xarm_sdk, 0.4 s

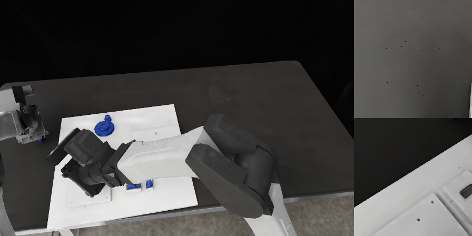R 285 184 44, 39 61 -69, 84 -55 -1, 13. L 495 355 25, 68 18 -71, 26 -96 0, 7. Camera -117 0 707, 68 -9 -73, -14 -99 -1
right.set_servo_cartesian([285.5, 184.3, 43.8, -179.5, -46.4, 56.3])
right.set_gripper_position(153)
left.set_servo_cartesian([494.5, 354.6, 24.8, 179.8, -44.7, 15.4])
left.set_gripper_position(77)

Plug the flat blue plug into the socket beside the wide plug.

right.set_servo_cartesian([288.0, 187.1, 56.6, -179.5, -48.4, 56.2])
right.set_gripper_position(392)
left.set_servo_cartesian([498.4, 353.3, 97.2, 179.3, -47.1, 15.6])
left.set_gripper_position(0)
